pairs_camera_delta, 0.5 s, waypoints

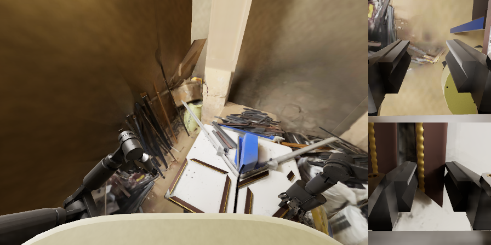R 524 443 617, 0 80 60, -48 -53 70, 28. L -197 295 698, 6 70 71, 91 26 -33, 37. Base. Camera 840, 1 -80 -60

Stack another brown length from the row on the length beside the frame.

R: position x=+0 y=-17 z=-11 grip=-9 | L: position x=+0 y=+0 z=+0 rotation rx=+0.0 ry=-0.1 rz=-0.1 grip=+1 | base forward=+0 left=+0 turn_left=+0.0
